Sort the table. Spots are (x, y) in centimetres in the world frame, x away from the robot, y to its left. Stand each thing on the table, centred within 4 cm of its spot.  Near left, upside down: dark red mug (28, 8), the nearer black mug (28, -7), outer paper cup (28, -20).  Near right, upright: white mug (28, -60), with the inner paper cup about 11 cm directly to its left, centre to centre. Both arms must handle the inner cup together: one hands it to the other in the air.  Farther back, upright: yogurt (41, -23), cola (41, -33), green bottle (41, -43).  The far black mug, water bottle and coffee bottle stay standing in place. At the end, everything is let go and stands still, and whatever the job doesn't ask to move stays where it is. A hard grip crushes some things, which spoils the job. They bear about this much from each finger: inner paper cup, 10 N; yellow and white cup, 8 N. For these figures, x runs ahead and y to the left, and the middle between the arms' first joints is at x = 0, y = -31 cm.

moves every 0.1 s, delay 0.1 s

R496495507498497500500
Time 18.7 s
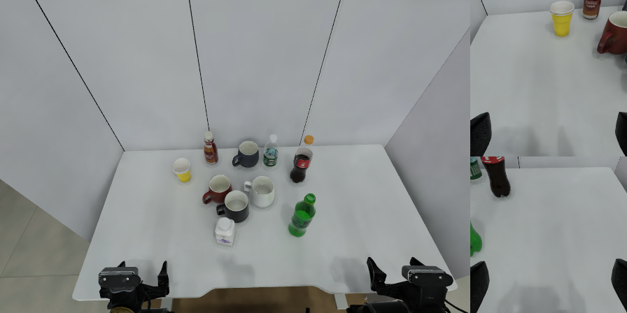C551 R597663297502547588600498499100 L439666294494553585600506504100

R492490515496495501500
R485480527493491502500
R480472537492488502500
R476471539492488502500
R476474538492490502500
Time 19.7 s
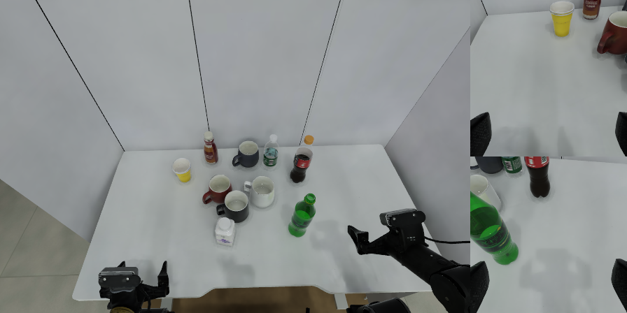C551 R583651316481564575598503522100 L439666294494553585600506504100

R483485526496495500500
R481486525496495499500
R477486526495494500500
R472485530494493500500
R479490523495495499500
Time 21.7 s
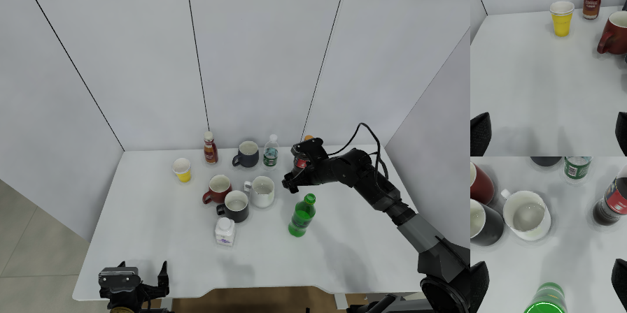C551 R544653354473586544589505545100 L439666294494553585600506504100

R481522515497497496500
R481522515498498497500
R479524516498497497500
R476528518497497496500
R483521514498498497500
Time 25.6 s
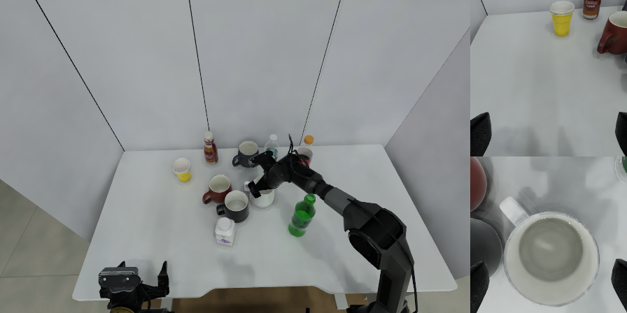C551 R522688367480593531586501552100 L439666294494553585600506504100

R497518505
R498515504
R499513503
R499512503
R499512503
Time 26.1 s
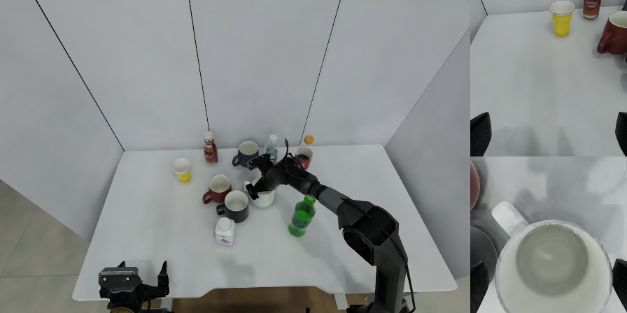C551 R521693369480593531586501552100 L439666294494553585600506504100

R500513503
R500510502
R501508501
R502506501
R502505500500500499476
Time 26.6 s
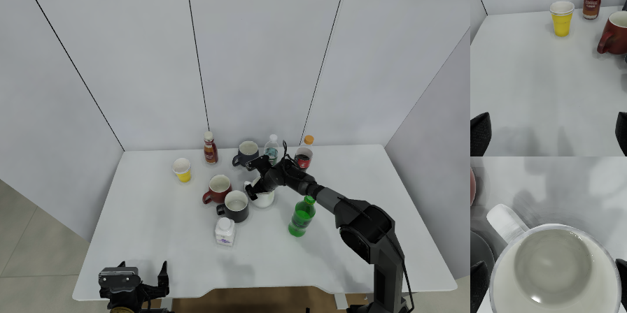C551 R520696370480593531586501552100 L439666294494553585600506504100

R502504500499500499476
R502504500499500499487
R501504500499500499489
R501504500499500499489
R501504500499500499489
R501504500
R501504500
R501504500
R501504500
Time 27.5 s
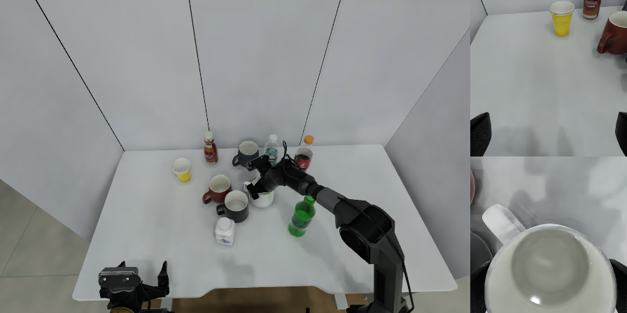C551 R521696370480593531586501552088 L439666294494553585600506504100

R501504500
R501503499
R502503499
R501503499
R501503499
R501503499
R502503499
R501503499
R501503499
R502495499
R502486499
R502471498
R502456498
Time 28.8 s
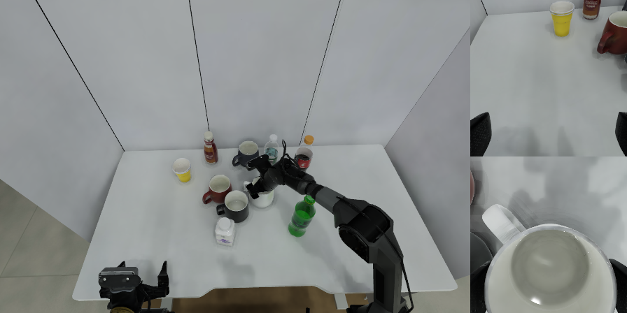C551 R521696370482594530586500552088 L439666294494553585600506504100

R517445498502504501490
R529437500506507504490
R538443501507509505490
R544452501507511505490
R546463500506511504490
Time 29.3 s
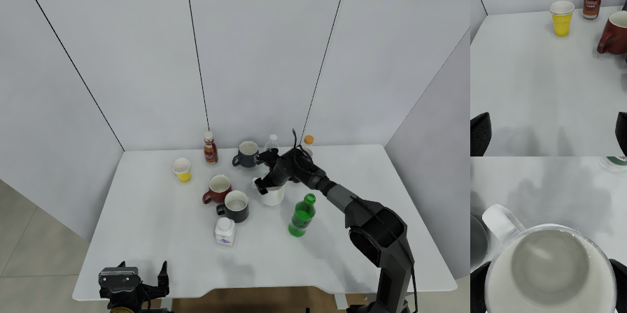C551 R530684367486595527589500546088 L439666294494553585600506504100

R531471500506508503490
R530473501506508503490
R534473501507508503490
R541472500507509504490
R531473503508507504490
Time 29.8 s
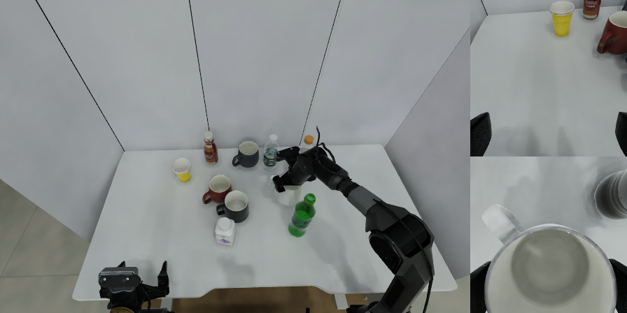C551 R546682366491596527594499535087 L439666294494553585600506504100

R531473504508507504490
R532474503508507504490
R539475501508508503490
R529476503508506503490
R529478499508506503490
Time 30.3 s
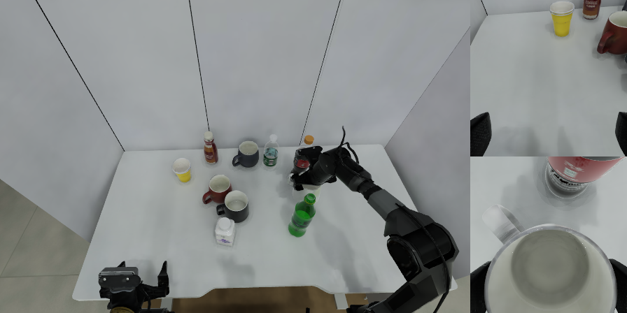C551 R561680365494596528597499524087 L439666294494553585600506504100

R531480495508506503490
R537481491508507503490
R527481496508505502490
R523484490509505502490
R522486483509505502490
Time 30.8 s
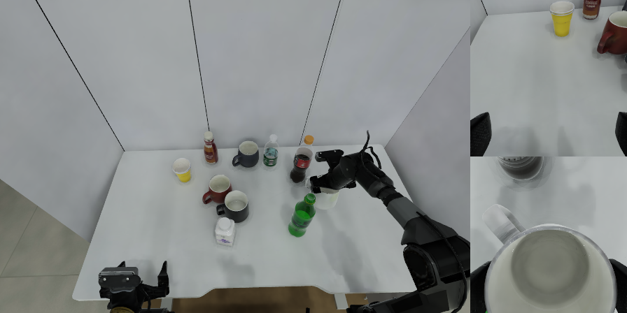C551 R574680360497596528599499515087 L439666294494553585600506504100

R525489476508505502490
R519487485508504502490
R516490484508503502490
R515494481509504502490
R518497476509504502490
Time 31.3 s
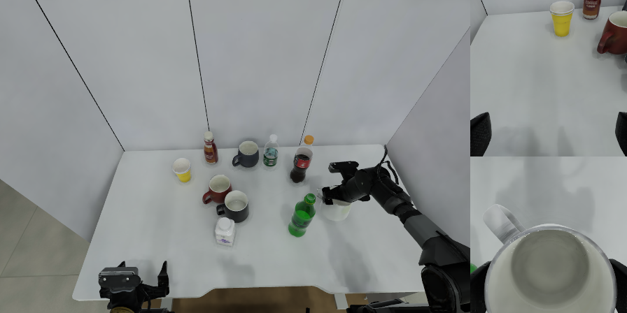C551 R583682350498596529600499509087 L439666294494553585600506504100

R516504477508504502490
R513508483508503501490
R508506491508503501490
R504505500508502501490
R502503506509501501490
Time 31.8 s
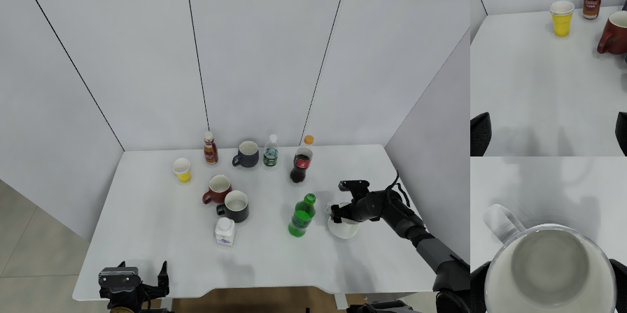C551 R589690339499596528600499505087 L439666294494553585600506504100

R500502509509501501490
R500500510508500501490
R500499510508501501490
R500499510507500501490
R500499509507501501490
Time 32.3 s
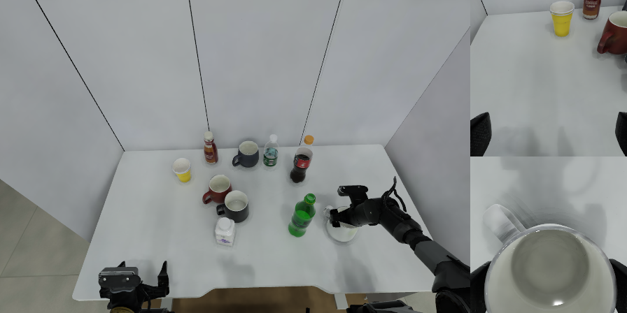C551 R589695338499595530600499505087 L439666294494553585600506504100

R501496509506501501490
R501498508505501501490
R501501506504501501490
R500502505504501501490
R500501504503500501490
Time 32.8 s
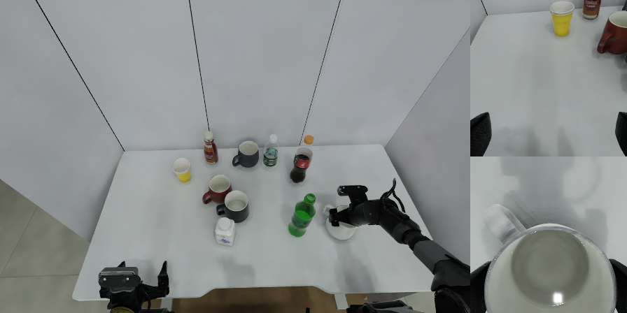C551 R589696340499594534600500504088 L439666294494553585600506504100

R501500502
hold
hold
hold
hold
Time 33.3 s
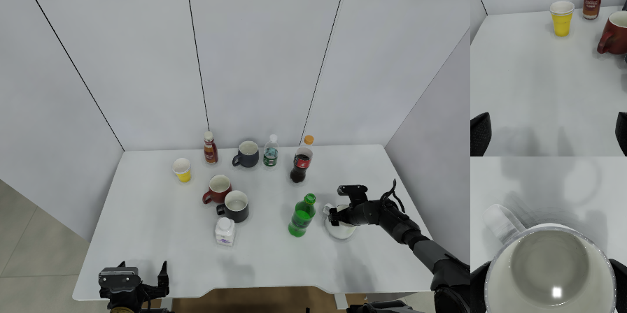C551 R589696341498594535600500505087 L439666294494553585600506504100

hold
hold
hold
hold
R500500500501501500514 L505499506500503499488
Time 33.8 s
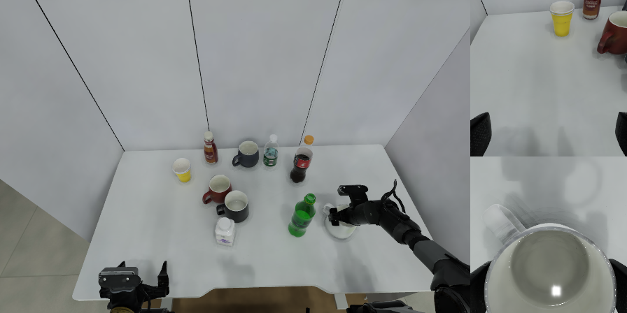C551 R589696341498594535600500505087 L439666294494553585600506504100

R500500500501501500513 L509498512500506498488
R499500500500501500509 L517498521500511497493
R499498500 L524498528500515496500
R500490498 L532498530501517495500
R500481495 L536498531501518494500
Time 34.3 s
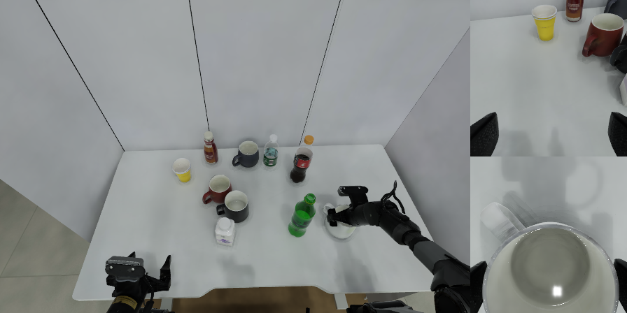C551 R589696341498593536600501504098 L444666300505553584600504492088

R500480494 L531499525502515495500
R500472492 L533499523502515495500
R499467491 L535500522502515495500
R499466490 L535500521502515496500
R499464485504499500500 L538500520503514496500
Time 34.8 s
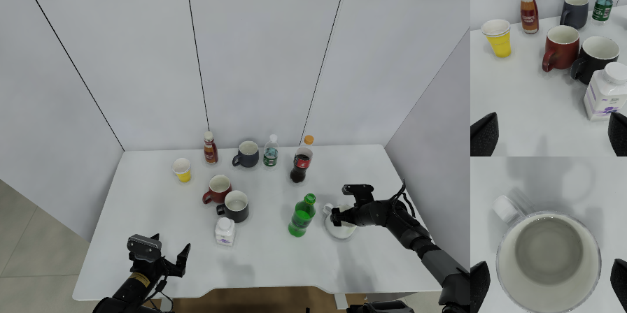C551 R590688338498593536600501503098 L456666310527551582595498470088

R500463480507499500500 L541500519503514496500
R500461477509499500500 L544500519503514496500
R499466476512498501500 L544500518503513496500
R499471475513498501500 L544499516504512496500
R499476474514498501500 L545499515504512496500
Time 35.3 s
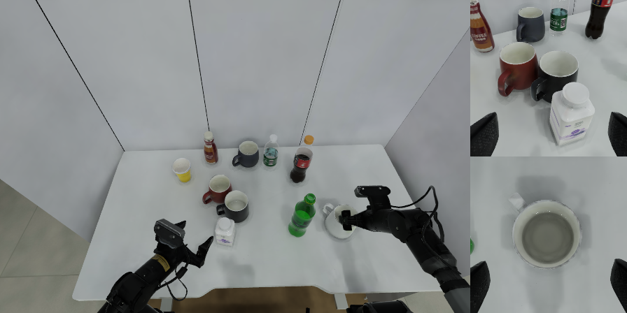C551 R590674330497588547600501504098 L473666317546547575587495450088

R498481476513498501500 L545500513504511496500
R498484478512498501500 L546500512504511496500
R498486481511498501500 L547499511504511496500
R498487484509499500500 L548497510505511496500
R499488486508499500500 L548495510506510495500
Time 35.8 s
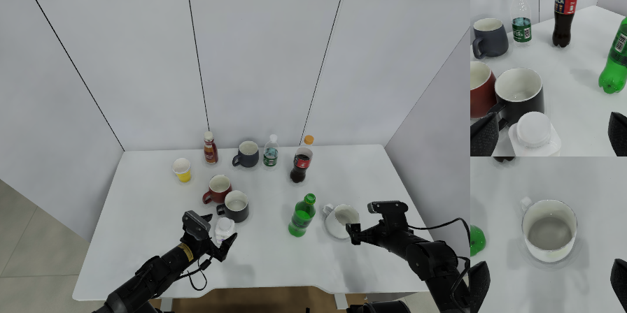C551 R590667321495577563600501506098 L490669322559543568577494437088

R499490488507499501500 L548495509506510495500
R500494491504499500500 L548496508506509496500
R500497494 L549496507506508495500
R499498497 L548498507506508496500
R499499497 L548497507506508495500
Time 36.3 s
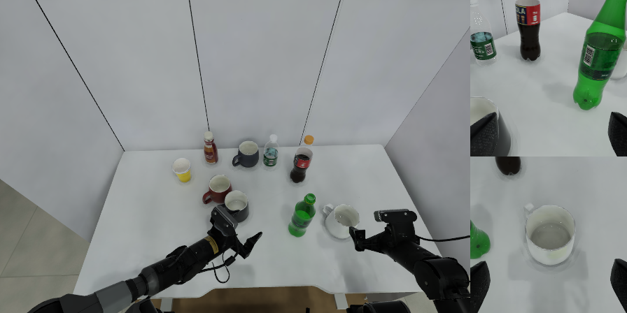C551 R591664318494572569600501507098 L509671325569539561567496426088

R499499497 L548498506506508495500
R499499497 L545498504506507495500
R499498498 L540497503505506495500
R499498498 L534497502505505496500
R499498498 L528497502504505496500
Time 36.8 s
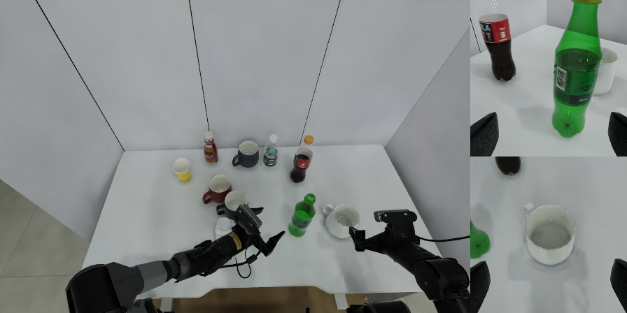C551 R591664318494572569600501507098 L526672327576532556560497420088

R499498498 L524498502504504497500
R499498498 L517497501503503497500
R499498498 L515497500503502497500
R499498498 L514496500502502498500
R499498498 L514496501502502498500
